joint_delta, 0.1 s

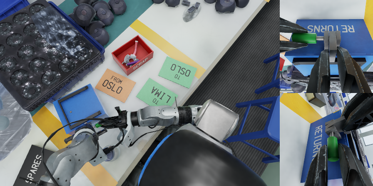R joints 1 -18 34 -21 -53 -1 14, 257 17 73, 72 67 -18, 43 -22 88, 13. L joints -96 60 -88 -21 39 -34 -54, 281 54 98, 39 -19 -90, 43 90 0, 8. Camera 102 10 690, 18 -25 -95, -82 -57 0

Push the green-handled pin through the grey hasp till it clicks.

R491513508511490505497487 L502500498501499500499492
